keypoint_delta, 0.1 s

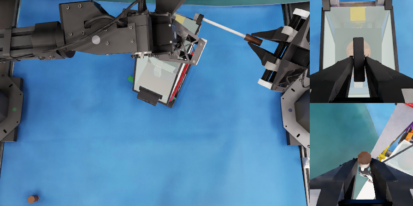R 218 526 256, -52 61 60, -33 50 -80, 13. L 33 498 249, 21 87 45, 91 -1 -41, 12. Camera 790, 1 97 22, 100 -1 0

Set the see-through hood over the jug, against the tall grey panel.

R494499502496507490505494511 L500500500489500505511500495
